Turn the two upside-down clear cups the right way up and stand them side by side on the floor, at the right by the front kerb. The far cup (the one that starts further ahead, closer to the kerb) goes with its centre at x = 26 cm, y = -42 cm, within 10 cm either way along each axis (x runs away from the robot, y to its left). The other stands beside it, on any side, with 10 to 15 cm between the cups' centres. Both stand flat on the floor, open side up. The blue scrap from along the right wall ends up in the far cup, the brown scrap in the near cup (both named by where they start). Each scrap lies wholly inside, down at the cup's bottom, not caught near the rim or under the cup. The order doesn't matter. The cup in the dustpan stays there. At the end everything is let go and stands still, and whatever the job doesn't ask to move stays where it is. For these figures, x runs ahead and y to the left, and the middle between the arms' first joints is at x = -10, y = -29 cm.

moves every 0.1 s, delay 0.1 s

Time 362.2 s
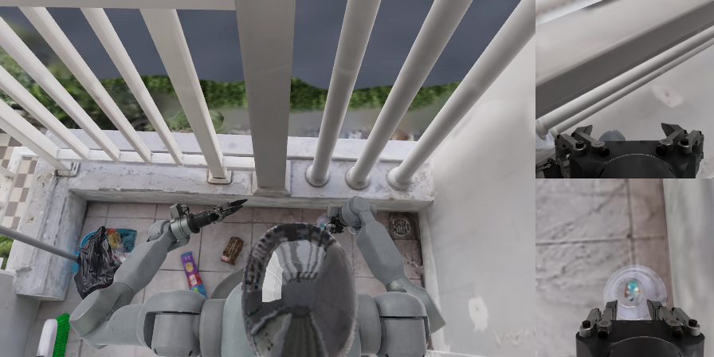C568 R557870347485598510510492599044e600779257 L479789346592474529491414450096e388757254

R513463495501500500523
R510472497501500500513
R506486498500500499507
R503495499
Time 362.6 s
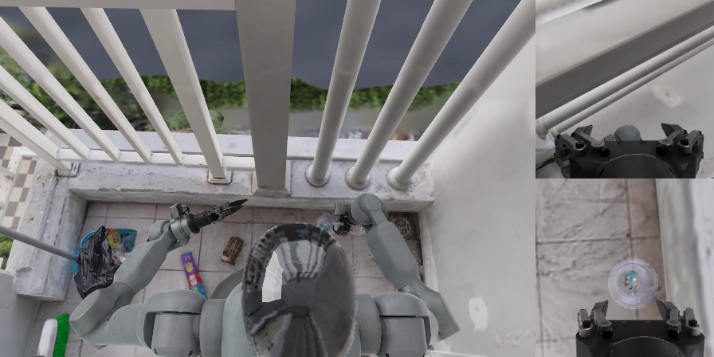C568 R561857346485598511511491599068e606776254 L479789346592474529491414450096e388757254

hold
hold
hold
hold
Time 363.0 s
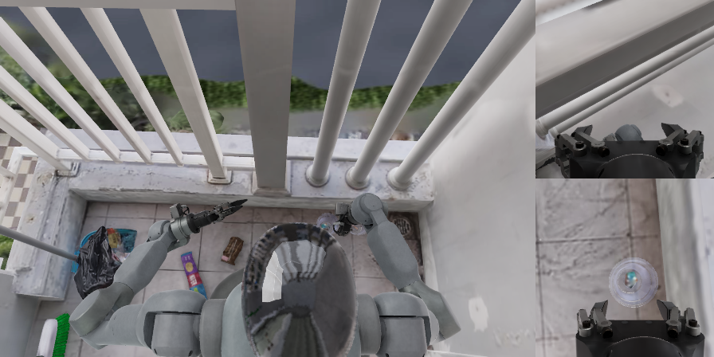C568 R561856345485598510510491599069e606775254 L479789346592474529491414450096e388757254

hold
hold
hold
hold
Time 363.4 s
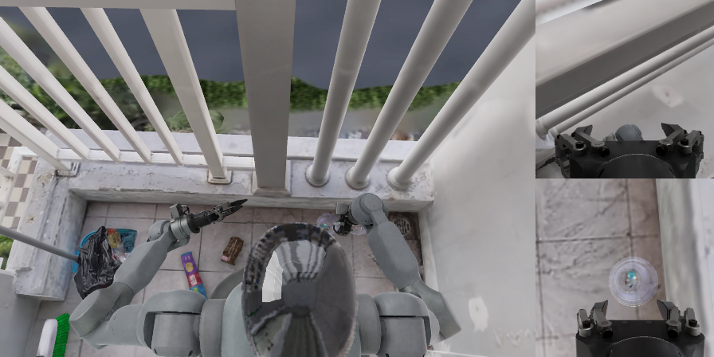C568 R561856345485598510510491599069e607775254 L479789346592474529491414450096e388757254

hold
hold
hold
hold
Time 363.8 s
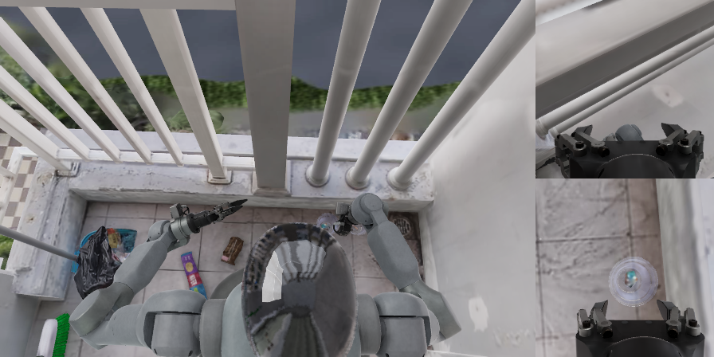C568 R561856345485598510510491599069e607775254 L479789346592474529491414450096e388757254

done
